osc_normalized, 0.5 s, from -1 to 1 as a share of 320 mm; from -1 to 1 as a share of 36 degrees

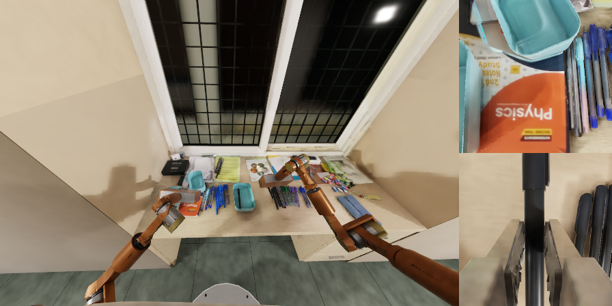R 644 -239 91, 34 6 -94, 16 -99 0, 9. L 554 211 147, 67 0 -74, -4 -100 -3, 84. Base. Camera 161 -3 737, 78 1 -63, 2 -100 1

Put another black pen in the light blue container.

[-0.053, 0.274, -0.021, 0.002, 0.020, -0.056, 0.92, 0.000, -0.001, 0.000, 0.000, 0.000, 0.000, -1.00, 0.000, 0.000, -0.005]
